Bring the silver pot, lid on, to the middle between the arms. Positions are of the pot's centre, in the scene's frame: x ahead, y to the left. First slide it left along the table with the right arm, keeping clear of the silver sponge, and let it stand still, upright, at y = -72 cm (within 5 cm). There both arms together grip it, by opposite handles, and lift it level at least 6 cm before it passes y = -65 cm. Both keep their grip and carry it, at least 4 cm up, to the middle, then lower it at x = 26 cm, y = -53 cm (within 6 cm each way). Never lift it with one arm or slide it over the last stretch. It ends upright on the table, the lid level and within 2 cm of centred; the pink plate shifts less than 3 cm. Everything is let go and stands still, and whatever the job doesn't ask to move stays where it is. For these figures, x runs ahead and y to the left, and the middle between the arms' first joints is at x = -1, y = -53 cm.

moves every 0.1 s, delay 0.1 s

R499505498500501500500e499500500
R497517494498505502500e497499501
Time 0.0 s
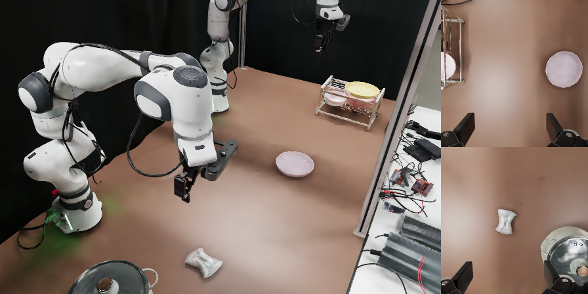C537 R481668421498599511452508413089e383617477 L614663637505600497450500414088e514615705

R492537487496511503500e494498503
R485560480493517505500e490496506
R476580476490521506500e486494508
R464594478489524507500e482492511
R452600483487525507500e477491515
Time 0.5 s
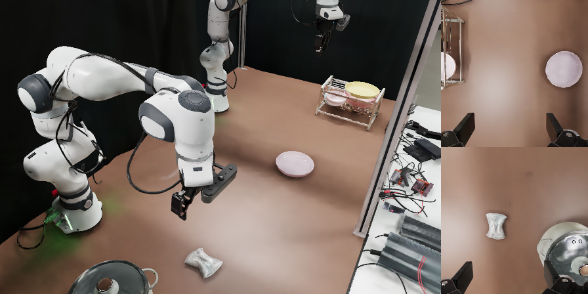C537 R479685415493600507439501421089e383617476 L614663637505600497450500414088e514615705

R442600492487524505500e473489518
R436594501487522504500e470488521
R434584509488519502500e469488522
R437570515489516501500e469489522
R445553516490513500500e472490521
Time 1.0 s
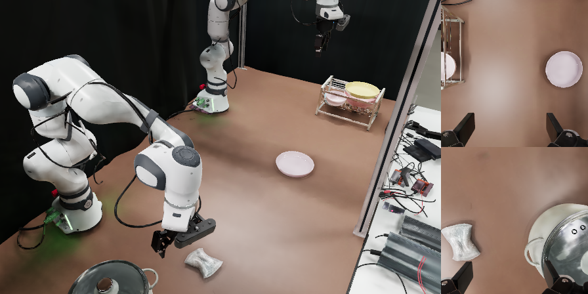C537 R463724412485599497421486441089e380616478 L614663637505600497450500414088e514615705

R458533514492509499500e475492518
R473513508494506498500e480493515
R484500503495503497500
R491494500496502497500
R494494499496501498500
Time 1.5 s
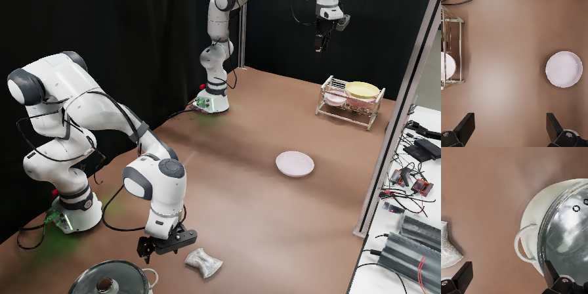C537 R451736416483598494416483449089e375614481 L614663637505600497450500414088e514615705

R494495499497501498500
R495496499497501498500
R495497500
R496497500
R498498501
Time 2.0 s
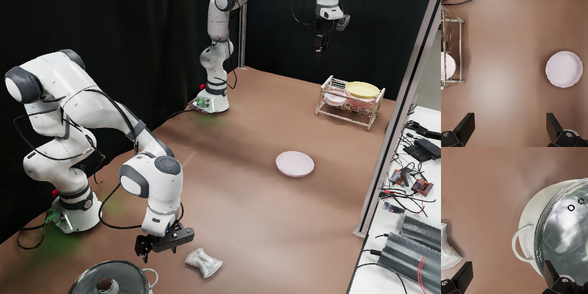C537 R450735416485599492415483450089e373614482 L614663637505600497450500414088e514615705

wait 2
R501501499
R501502499
R501502499
R501502499
R501502499
R501501499
R501501499
R501501499
R501501499
R501501499
R501501499
R501501499
R502500499
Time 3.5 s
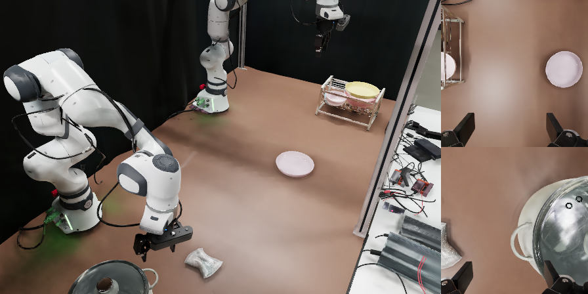C537 R450735416485599491415483450089e372613483 L614663637505600497450500414088e514615705

R502500499
R502499499
R501499499
hold
hold
hold
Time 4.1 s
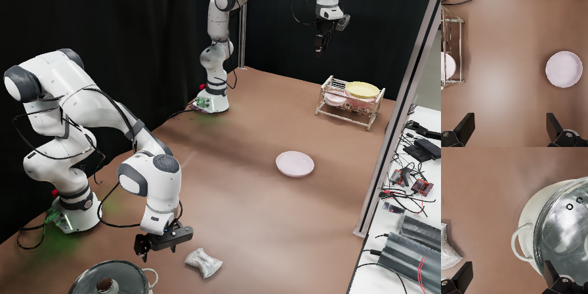C537 R450735416485599491415483450089e373613483 L614663637505600497450500414088e514615705

hold
R500503499500500501460
R499506497500500501460
R499508496500500501460
R499509495500500500460
R500510494500500500464
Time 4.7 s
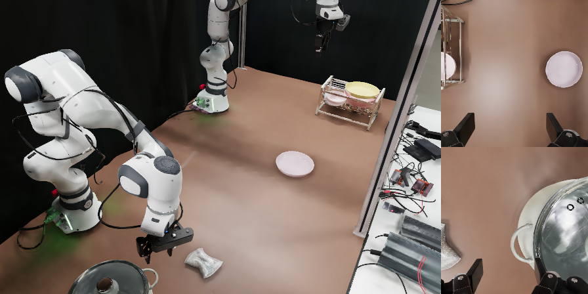C537 R450736416485598491415482450063e373614482 L614663637505600497450500414088e514615705

R500510494500500500473
R500508495500500500482
R500508495500500499491
R499508496
R499509496
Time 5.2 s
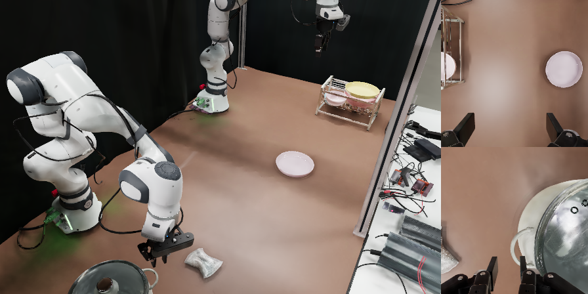C537 R450739414485598492415482450031e375614481 L614663637505600497450500414088e514615705

R498510496
R497510497
R497511497
R496509497
R496509498
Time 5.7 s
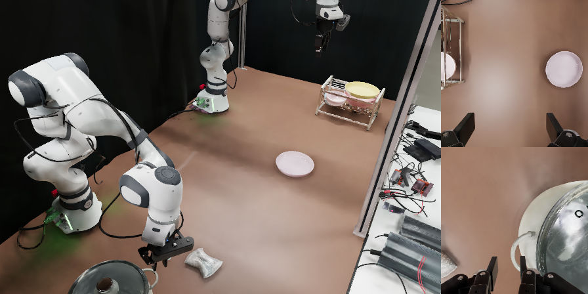C537 R450742413485598492415483450031e377615479 L614663637505600497450500414088e514615705

R496510498
R495510499
R495511499
R495512499
R495512500
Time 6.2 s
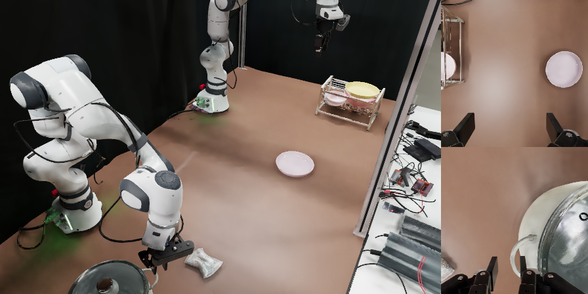C537 R450746412485598492415483450031e379616477 L614663637505600497450500414088e514615705

R495510500
R494510500
R494509500
R494510500
R494511500
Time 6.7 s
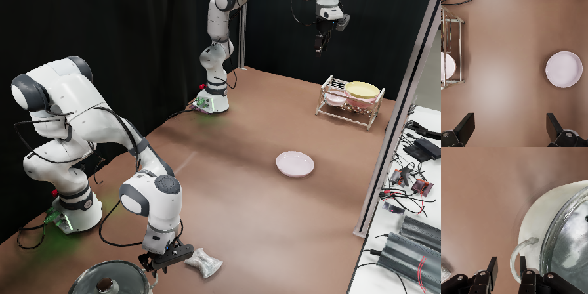C537 R450749412485598492415483450031e380616476 L614663637505600497450500414088e514615705

R494511500
R494511500
R495510500
R495510500
R495510500
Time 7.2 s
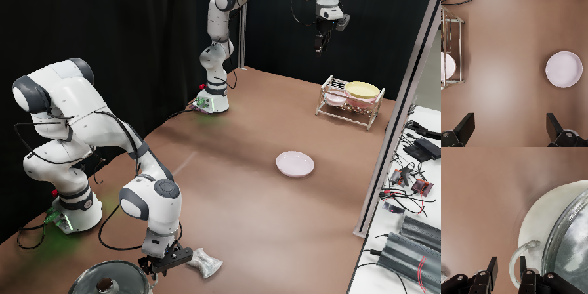C537 R449752411485599492416483449031e381617475 L614663637505600497450500414088e514615705

R495510500
R494511500
R494511500
R494511500
R495509501
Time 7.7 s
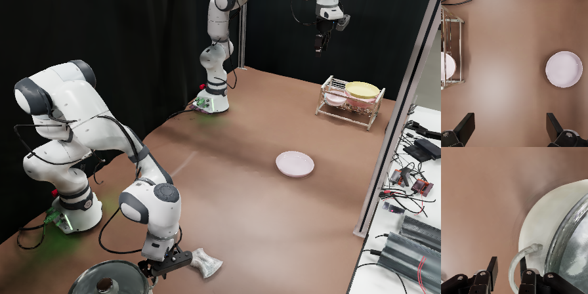C537 R448756411485599492416483449031e383618473 L614663637505600497450500414088e514615705

R495506501
R496504501
R496502501
R496501501
R496501501
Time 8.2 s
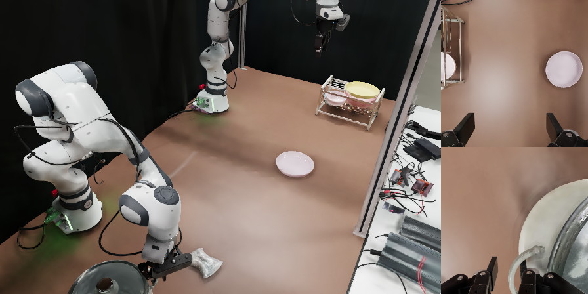C537 R448758411485598492416483449031e384618472 L614663637505600497450500414088e514615705

R496501501
R496500501
R497500502
R498498502
R499497502
R499497501
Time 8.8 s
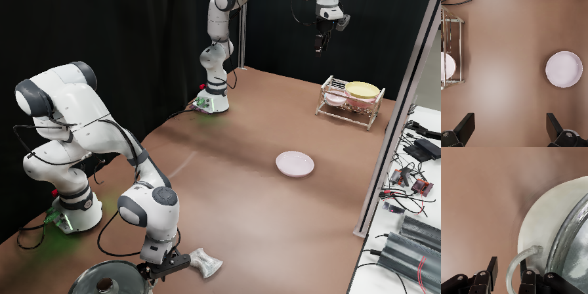C537 R447759411485599492415483450031e384618472 L614663637505600497450500414088e514615705

R500497501
R500497501
R500497501
R499498502
hold
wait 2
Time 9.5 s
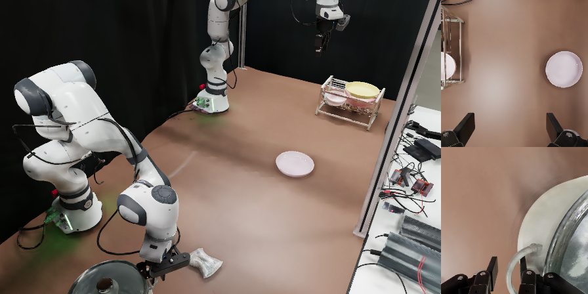C537 R447758411486599491415483450031e383618473 L614663637505600497450500414088e514615705

hold
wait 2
R500500502501499499489
R499500504502497497489
R498500508503495495492
R498499511504493494500
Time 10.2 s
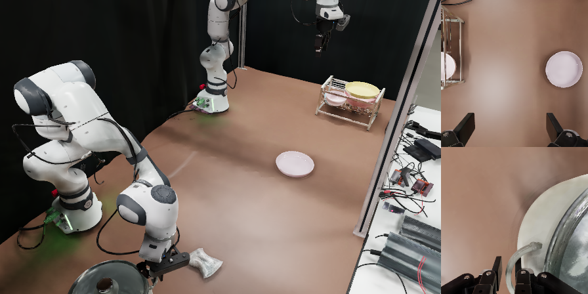C537 R447758412486599491415484450020e382618473 L614663637505600497450500414088e514615705

R496499517506490493500
R495498521506488492500
R492498526505485494500
R489497530504482495500
R484498538503479497500
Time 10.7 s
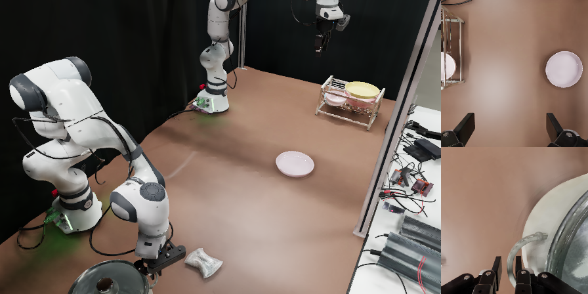C537 R445758417493600494421491439021e378616476 L614663637505600497450500414088e514615705

R481498544503476498500
R478498549502474498500
R476498552502473498500
R482498540502480498500
R483497541502481498500
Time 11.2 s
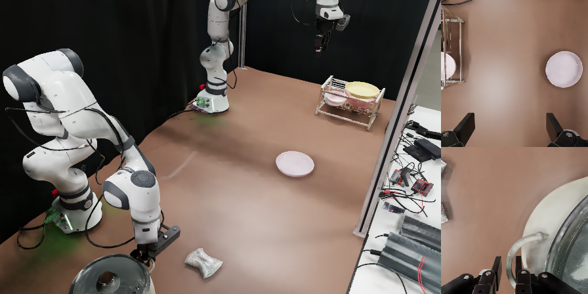C537 R438758430494600494442491419021e371613484 L614663637505600497450500414088e514615705

R483497542502480498500
R487497537502482497500
R488497542502482497500
R488497546502482497500
R489497548502483498500
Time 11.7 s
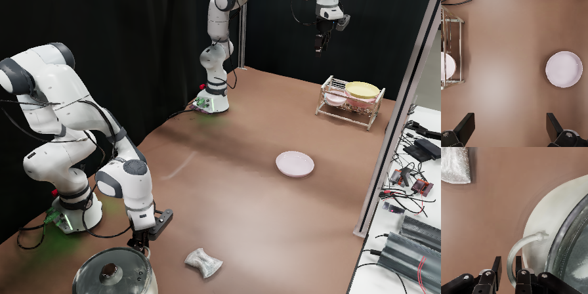C537 R431758442495600493461492408021e362612492 L614663637505600497450500414088e514615705

R493497552502485498500
R496497555502487497500
R499496554502488497500
R504496555502491497500
R508495555502494497500
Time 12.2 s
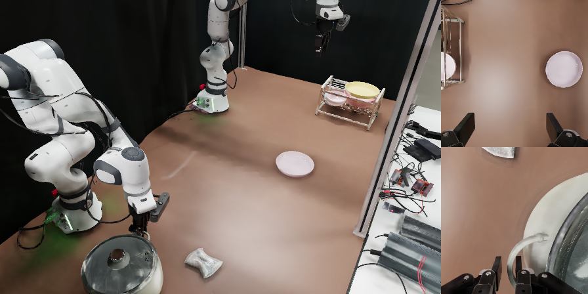C537 R427759458496600493476492403021e353612499 L614663637505600497450500414088e514615705

R511495553502497498500
R515495553502500498500
R517496554502502499500
R519496553502504499500
R522496553502505500500 L491505494
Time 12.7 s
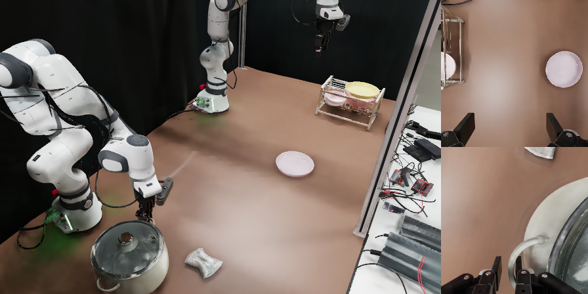C537 R430758474499600492479492403021e349613502 L614663637505600497450500414088e513615705

R526496554503506500500 L482511489
R529496553503507501500 L475515485499500501500
R533497554504508501500 L469519482
R536499556505508502500 L466519482
R536500556505508502500 L465518484498500500500
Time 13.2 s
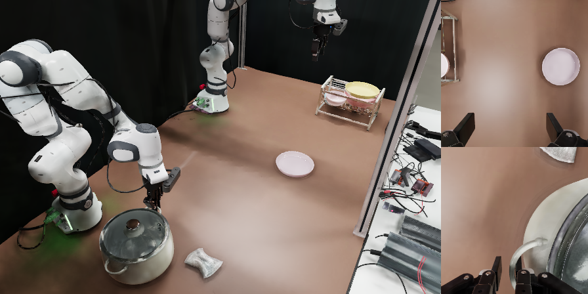C537 R437757488500599490472490405021e350613504 L609667632504600498449500414088e512615705

R538500557505508502500 L464518484
R539501558505508502500 L463518484497499501500
R539501557505508503500 L464518485497499501500
R540501556505507503500 L464518485497499501500
R541502555505507503500 L464519485497499501500
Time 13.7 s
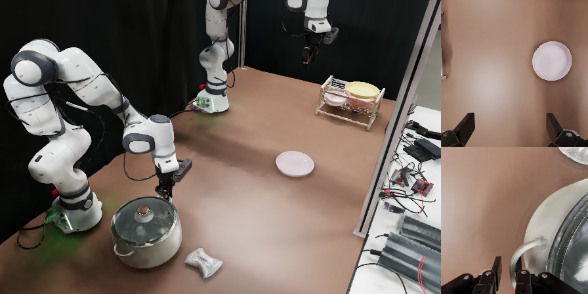C537 R446757503500600491462491408021e360612503 L598673625502600497447499415088e507614706

R541502553504507503500 L465518485497499500500
R542502553504507503500 L465518485497499500500
R543502553504506503500 L464518485497499500500
R542502552504506502500 L465517485497498501500
R543502552504506502500 L465518485497498501500
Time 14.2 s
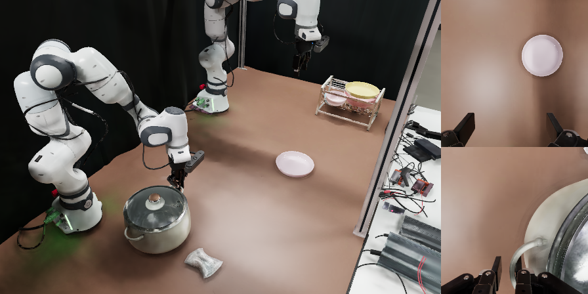C537 R457757517499600491455492411021e372613501 L588679619501600496447498416088e503613707

R543503554504506502500 L466518485497498501500
R541503553504506503500 L467517485497499500500
R542503555504505503500 L466517485497499500500
R542504555504505503500 L465517485497499500500
R541504554504505503500 L466517485497499501500
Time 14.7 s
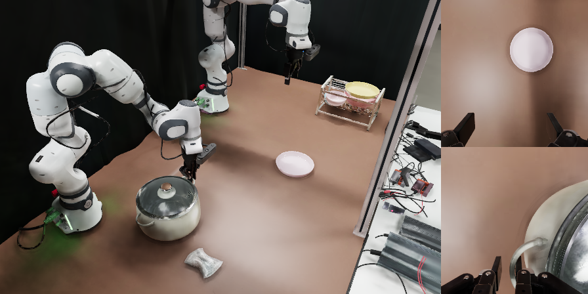C537 R469756530499600492449493414021e385616498 L577686612500600495446496416088e500613707

R542505554503504503500 L466517485497498501500
R542505552503504503500 L467517485497498501500
R540506549502504503500 L469516486497498500500
R533506538502503503500 L476511491
R529507533502503502500 L478509493
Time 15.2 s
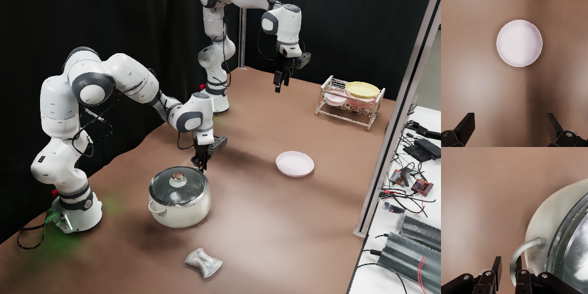C537 R479756545499600493446494416021e397621498 L567692605499600494446494416088e499612707

R526507529502502502500 L481507495
R524507527501502502500 L482506495497499500500
R521506525 L483506495
R519506524 L485505496
R518506521 L486504497
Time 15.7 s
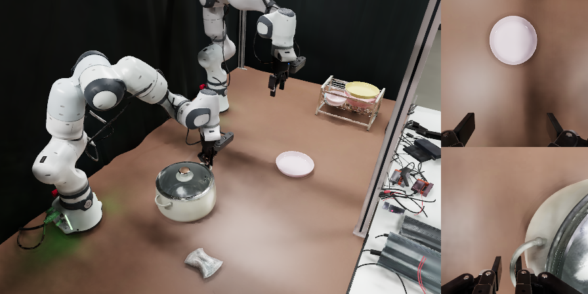C537 R485756551498600494444494417021e403625499 L562695603499600494445494417088e498612707

R516507520 L487503497
R515507519 L488503497
R515507518 L488503497
R514507517 L489503497
R512508515 L490502498
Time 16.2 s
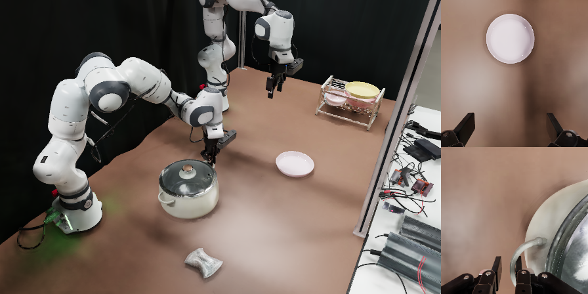C537 R488756555498600494444494417021e406627500 L559697601499600493445494417088e497612707

R510508513 L492501499
R509508511 L493500500
R508508511 L494500500
R508508510 L495499501
R507508510 L496499502
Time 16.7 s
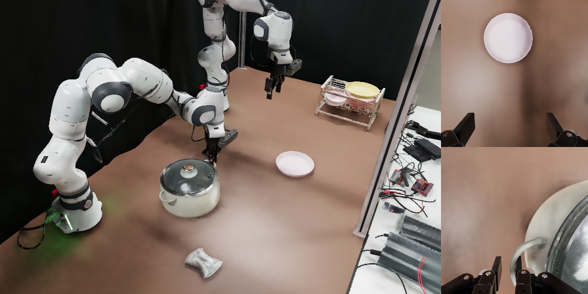C537 R489756556498600494444494417021e407628500 L558697601499600492446493416088e497612707

R506508509 L498499502
R505508508
R504507507
R502506505
R501504504
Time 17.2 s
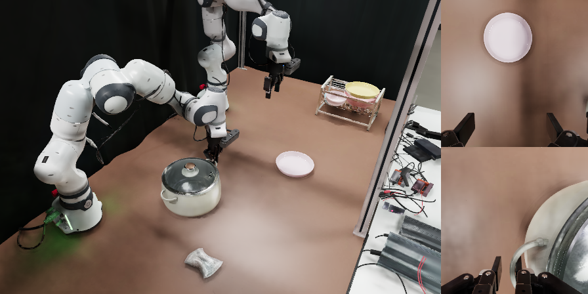C537 R491757557497600494444493418021e409629501 L557697601499600491447492416088e495612709

R501503503
R501503503
R500502503
R500502503
R500502502
R500502502
R500502502
R500501502
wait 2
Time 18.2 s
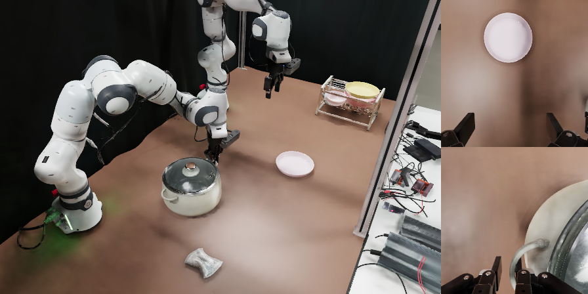C537 R491758558496600494444493418021e410630501 L557697601499600492447492416088e495612708

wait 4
R500493501501501500504
R500487501
R499472501501501500506
R498459499
R495446494500500500506 L489506493500500501500
R491436488 L479513487
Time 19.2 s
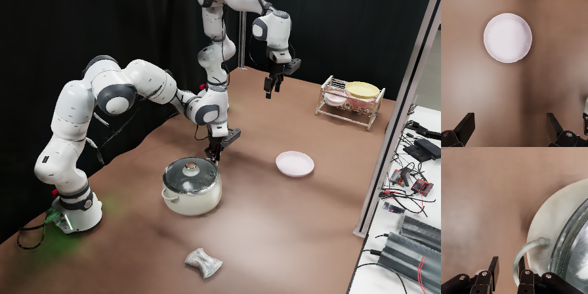C537 R492755560496600496442495419028e409630501 L557697601499600491447492416088e496612708

R488436484 L472517483500500502500
R479442471499498500500 L467521480499500502488
R471451461499498501500 L465523480499500502488
R466460456499497501500 L467523483499499501490
R461468449499497501500 L467523484499499501489
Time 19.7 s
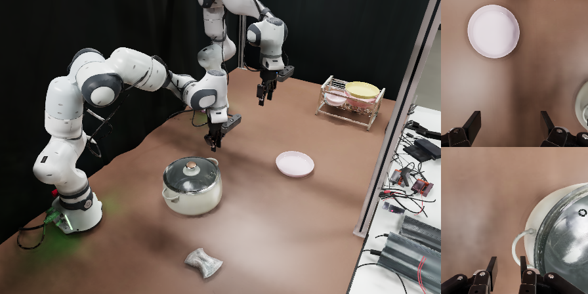C537 R492736558499600499441499419032e399623501 L547702593496599491445490417076e497613705

R456474446499497500500 L466523484499499500489
R456478447500497499500 L468522485499499500491
R455482445500498498500 L467523485499499500488
R456485444500498497500 L466523485499499501488
R458488445500498496500 L468523486500499500490
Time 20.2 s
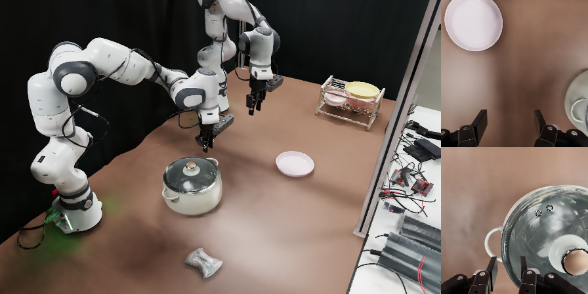C537 R483728545499600503442502419032e382615500 L535709586495599489445488417058e498613702

R458491444501498496500 L467523485500499500489
R458494444501498495500 L467524484500499500489
R459496446501498495500 L470523485500499500492
R459498446501498495500 L470524484500500499492
R458500447502498495500 L471524484500500499492
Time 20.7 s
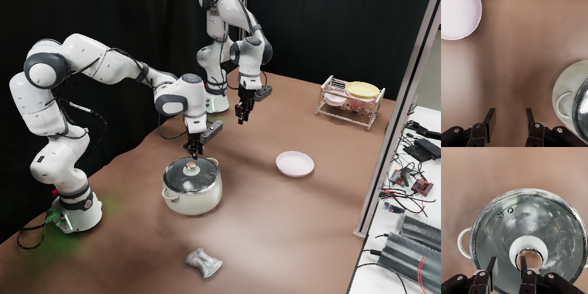C537 R474726530502600507442507419032e365612502 L522717578491599488445485417041e500615697

R459501450502498495500 L473523484500500498494
R459503450502498495500 L472523483
R459505452502498496500 L472522481500500497500
R460506455502498496500 L473521481499500498500
R460508456502498496500 L472521479
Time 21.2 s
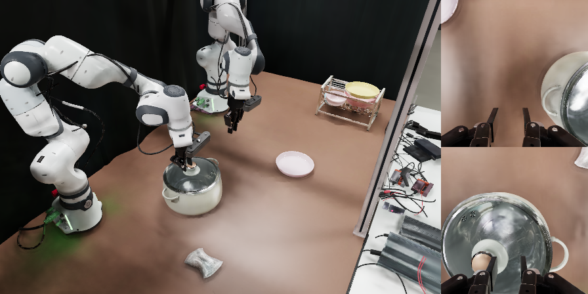C537 R464727514505599511442512419032e351612502 L510725572490599487446484418034e502617691

R461510458501498496500 L473521480
R463511461501498496500 L474520480500501498500
R469508471501498497500 L481515485
R473509476500498497500 L485513486
R476509479500498498500 L488512488
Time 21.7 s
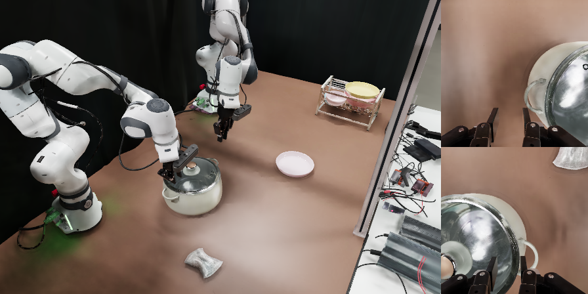C537 R455731501508599514443516420032e343613502 L500731566489598486445482418034e504619685

R478510480500498498500 L489511489
R479509481 L489510491
R481508482 L491509492
R482506484 L493508493499500497500
R483506485 L495507494
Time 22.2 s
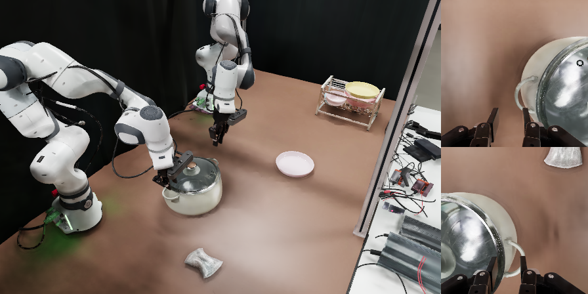C537 R451734496508599515443517420032e341614501 L495734562488598486445482418034e505622681

R484505486 L496507495
R484505486 L495506496500501497500
R485504487 L496506496500501497500
R486503488 L498505497500501497500
R487502490 L500504498500500497500
